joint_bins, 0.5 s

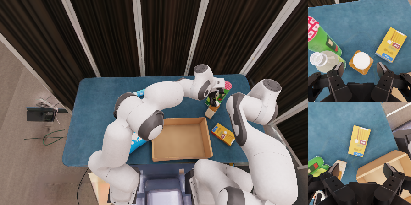R joints -14 -39 -9 -153 -6 114 50, 311 -387 302, 0 0 -100, -91 41 0, 85. L joints -27 27 -21 -102 -20 143 21, 468 -306 213, -5 -46 -88, -99 10 0, 66. Camera -93 49 1205, 47 3 -88, 5 -100 -1

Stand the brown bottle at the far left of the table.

128 128 128 128 128 128 128 255 124 136 129 130 129 134 127 198
